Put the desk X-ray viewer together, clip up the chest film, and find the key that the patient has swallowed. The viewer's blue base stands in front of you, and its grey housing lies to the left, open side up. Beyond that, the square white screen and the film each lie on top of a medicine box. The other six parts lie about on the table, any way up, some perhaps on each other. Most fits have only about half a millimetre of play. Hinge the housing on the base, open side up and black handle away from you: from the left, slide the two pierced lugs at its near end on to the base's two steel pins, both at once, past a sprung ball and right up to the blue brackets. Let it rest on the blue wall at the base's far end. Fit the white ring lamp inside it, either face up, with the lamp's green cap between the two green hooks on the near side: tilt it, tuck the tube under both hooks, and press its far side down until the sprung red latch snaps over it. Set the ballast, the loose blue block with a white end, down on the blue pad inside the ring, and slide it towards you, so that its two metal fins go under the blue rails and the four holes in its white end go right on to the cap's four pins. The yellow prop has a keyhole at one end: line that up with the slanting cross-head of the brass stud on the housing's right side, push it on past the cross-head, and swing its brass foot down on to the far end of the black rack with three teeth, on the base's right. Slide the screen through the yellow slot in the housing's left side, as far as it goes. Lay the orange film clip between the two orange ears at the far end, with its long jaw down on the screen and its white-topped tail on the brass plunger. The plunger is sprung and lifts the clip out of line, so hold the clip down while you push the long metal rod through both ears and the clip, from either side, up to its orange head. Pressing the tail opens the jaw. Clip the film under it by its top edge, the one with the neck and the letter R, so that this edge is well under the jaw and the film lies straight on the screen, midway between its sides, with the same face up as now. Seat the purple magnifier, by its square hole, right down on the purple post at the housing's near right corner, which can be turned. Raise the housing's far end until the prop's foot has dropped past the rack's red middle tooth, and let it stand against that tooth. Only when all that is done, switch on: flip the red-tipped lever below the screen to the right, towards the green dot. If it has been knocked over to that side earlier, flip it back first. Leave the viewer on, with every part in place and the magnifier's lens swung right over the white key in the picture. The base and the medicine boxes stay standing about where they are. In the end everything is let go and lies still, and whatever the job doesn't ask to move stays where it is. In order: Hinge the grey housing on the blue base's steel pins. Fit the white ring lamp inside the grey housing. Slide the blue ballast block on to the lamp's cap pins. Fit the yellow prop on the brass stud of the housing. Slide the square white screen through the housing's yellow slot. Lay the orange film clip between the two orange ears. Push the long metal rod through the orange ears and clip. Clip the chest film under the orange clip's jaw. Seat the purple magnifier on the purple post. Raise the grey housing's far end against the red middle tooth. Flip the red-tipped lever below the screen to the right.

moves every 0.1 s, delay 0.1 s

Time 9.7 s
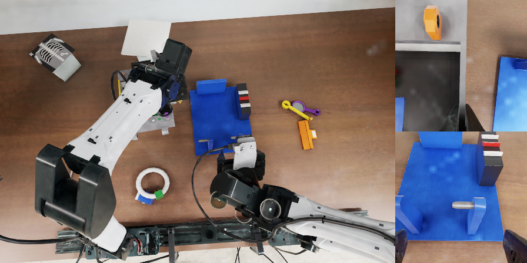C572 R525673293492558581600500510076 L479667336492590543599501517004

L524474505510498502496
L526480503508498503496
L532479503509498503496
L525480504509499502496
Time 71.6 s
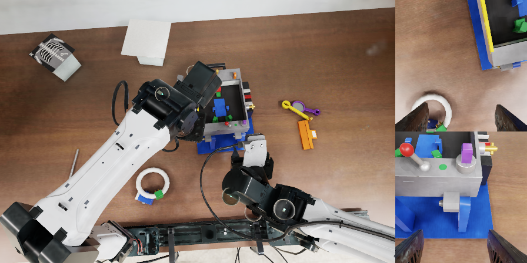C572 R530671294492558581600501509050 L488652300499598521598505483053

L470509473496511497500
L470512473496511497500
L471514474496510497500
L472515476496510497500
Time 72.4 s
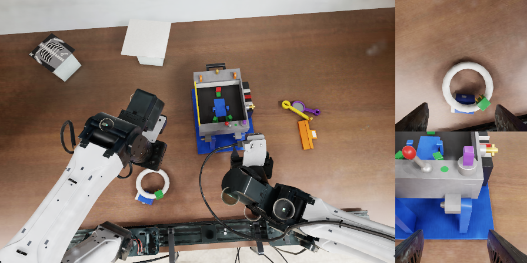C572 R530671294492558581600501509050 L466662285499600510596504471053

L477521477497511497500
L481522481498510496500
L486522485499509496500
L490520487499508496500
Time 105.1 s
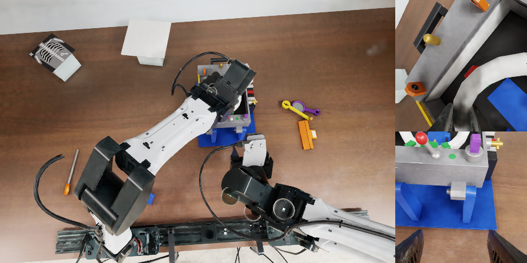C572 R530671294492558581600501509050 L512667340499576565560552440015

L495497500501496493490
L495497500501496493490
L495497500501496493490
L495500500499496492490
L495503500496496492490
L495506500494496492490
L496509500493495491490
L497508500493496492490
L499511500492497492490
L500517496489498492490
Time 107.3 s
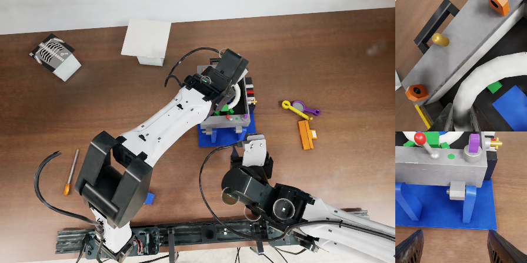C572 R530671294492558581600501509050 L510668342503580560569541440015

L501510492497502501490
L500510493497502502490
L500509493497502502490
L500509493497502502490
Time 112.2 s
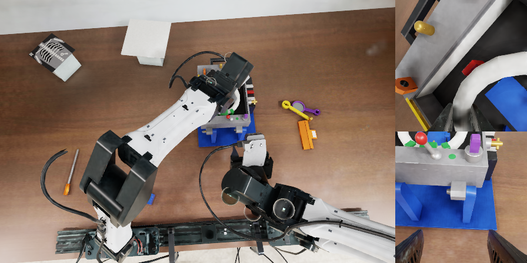C572 R530671294492558581600501509050 L510670339499582557565544438015

L500503497
L500503497
L500503497
L500503497
L500503497
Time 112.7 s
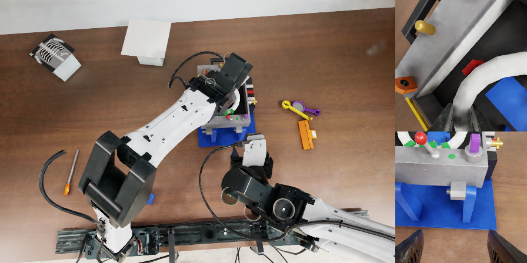C572 R530671294492558581600501509050 L510670339499582557565544438015

L501506498494501500490
L501509500490501500490
L503511502486501499490
L506513504485501499490
L507513504485502499490
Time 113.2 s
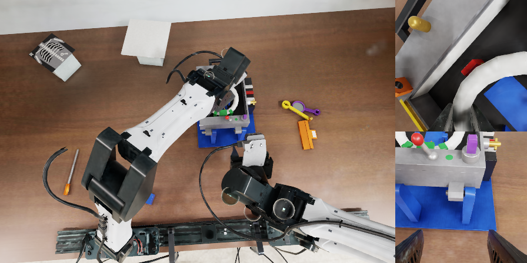C572 R530671294492558581600501509050 L509671339499586551567538436015

L507513503485503499490
L508512503488503499490
L508512502488503499490
L508513502487503499490
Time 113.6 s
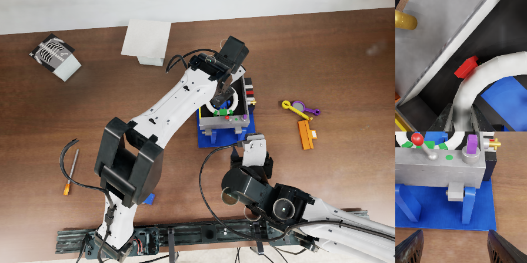C572 R530671294492558581600501509050 L509674339499593536568527431015

L508512502489503499490
L508510502493503499490
L508508502496504499490
L507507503498504499490
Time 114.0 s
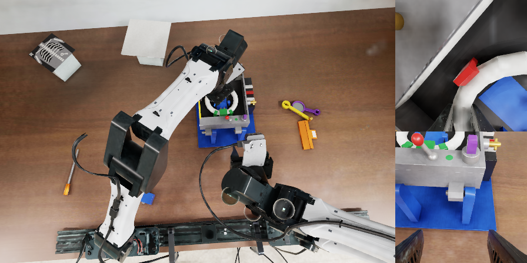C572 R530671294492558581600501509050 L509676339500596527568520429015

L507506503498504500490
L507506502498504500490
L507506502499503500490
L505506502
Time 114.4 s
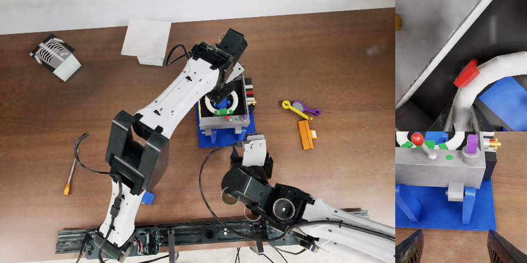C572 R530671294492558581600501509050 L509676339500597525568519429015

L504506501
L502506501
L502506501
L501506500
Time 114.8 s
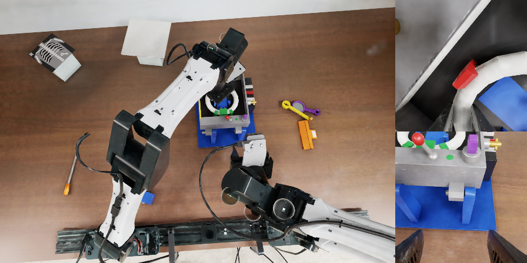C572 R530671294492558581600501509050 L509676340500597525566519427015

L501506500
L500503500499500500528
L500501500500500500528
L498499500501499501520
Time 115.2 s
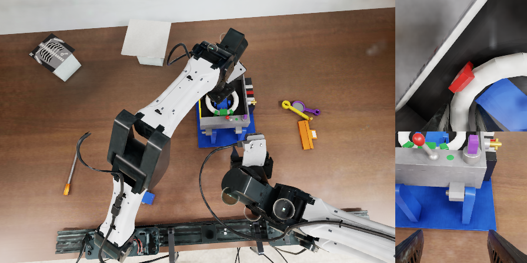C572 R530671294492558581600501509050 L510676339502597524566517426031

L500500500500500500500
hold
hold
L497499501
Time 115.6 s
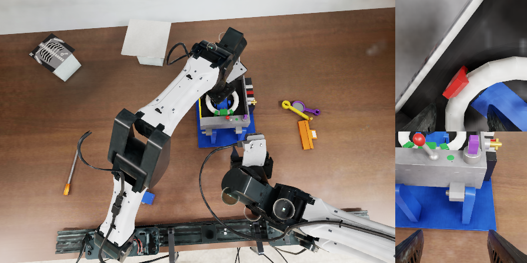C572 R530671294492558581600501509050 L511677339505597522565514425041

L496499502502499502500
L496499502501499502500
R488508500503501500500 L496495501502498502500
R475516501505502500500 L497491501502498502500
R469523500507503499500 L497488500502498501500
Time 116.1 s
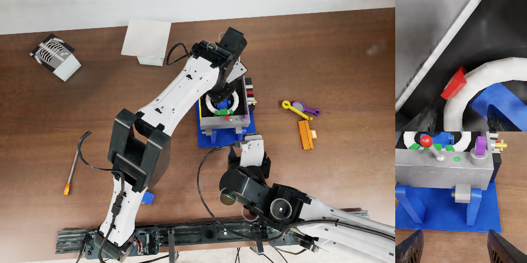C572 R527672294491557582599501510050 L511677339505598522565513425041

R482513501506505500500 L498487501503498501500
R480507505508506503500 L498484501503498501500
R474505508509506505500 L498481500503498501500
R472510508509505503500 L499480501504498500500
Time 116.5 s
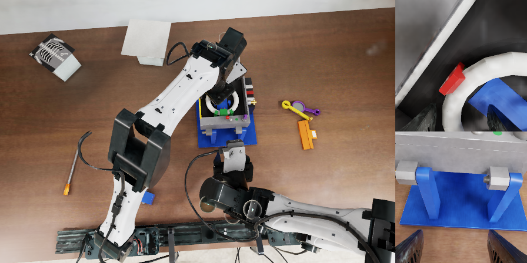C572 R518680294493553585600499509050 L511677338504598520565513425041

R484506505506504502500 L499482502504498500500
R490504509505504502500 L499479501504498500500
R491502513505503502500 L498475500504498500500
R491505515504502501500 L499474501504498500500
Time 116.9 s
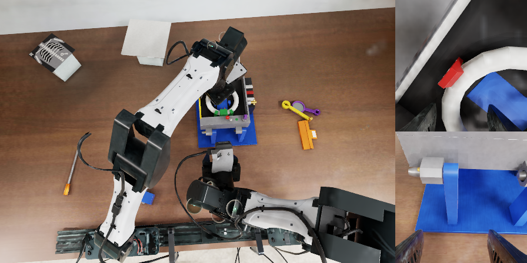C572 R512684296493548587600502507050 L510676337504598519564512425041

R496506513503502498500 L499474501505499500500
R499503510502502497500 L500473502505499499500
R500500506 L499474500505498500500
R500497505 L499471501505498499500
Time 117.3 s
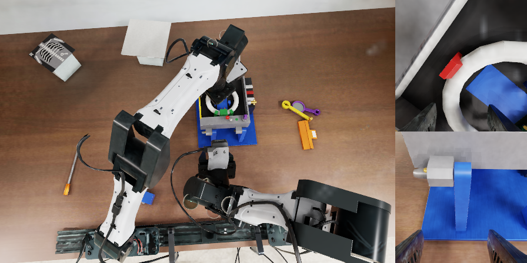C572 R510686298493547588600502507050 L510674337503598518564512424041

R500497505 L499471500505499499500
R500497505 L499470501505498499500
R500497505 L499471501505498499500
R500498504 L500473502506498499500
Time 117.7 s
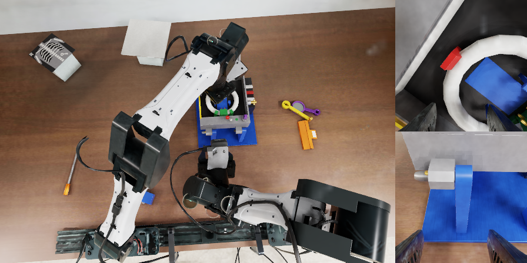C572 R510686299494546588600502506050 L510671336503598518564512424041

R501499502 L500477502506498499500
L499479501505498499500
L499479502505498499500
L498479502505498499500
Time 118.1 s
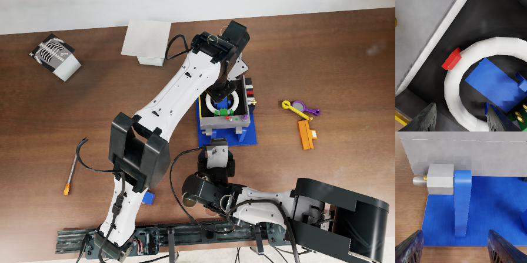C572 R510685299495546589600501505050 L510670336503598518564512424041

L498479502505498499500
L498480502505498499500
L498480502505499499500
L499482502504499499500
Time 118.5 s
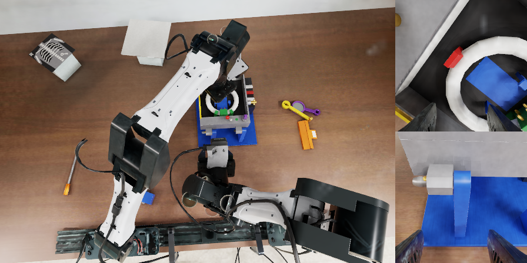C572 R510685300495545589600501505050 L510669336503598519565513425041

L500488501503500500500
L500497501
L499503499
L499504499
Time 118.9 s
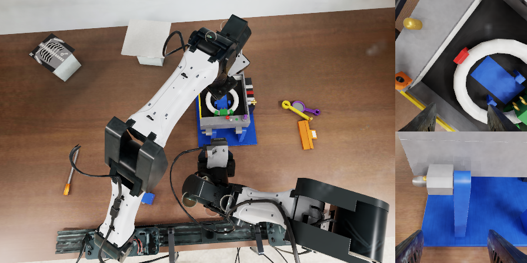C572 R510685300495545589600501505050 L510664337503597523565515426041

L499504499
L499504499
L499504499
L499504499
L499504499
L499504499
L499504499
L499503499
L500503500
L500502500
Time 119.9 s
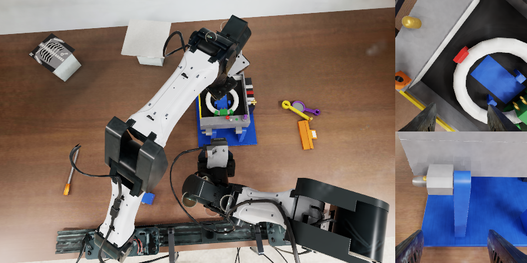C572 R510685300495545589600501505050 L510664337503597523565515426041

L500502500
hold
R500502504500499501494 L495490492498503500534
R500504508500499500494 L490478485497506501534
R502509509 L487467480497508501516
R503513508498498496500 L486460477499511499500
